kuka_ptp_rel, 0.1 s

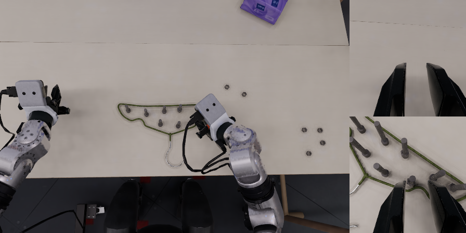R joints -38 -21 20 -17 -2 83 44, 331 -49 65, 43 47 -77, 74 -67 1, 24. L joints -6 74 -17 -6 -84 11 26, 339 334 93, 85 21 -48, 24 -97 0, 22. Camera 151 24 719, 26 -1 -97, 15 -99 5

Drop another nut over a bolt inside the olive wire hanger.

R: PTP_REL {A1 0.05, A2 -0.32, A3 -0.93, A4 -0.66, A5 -0.07, A6 1.29, A7 0.02}
R: GRIP(25.0)
L: GRIP(22.4)
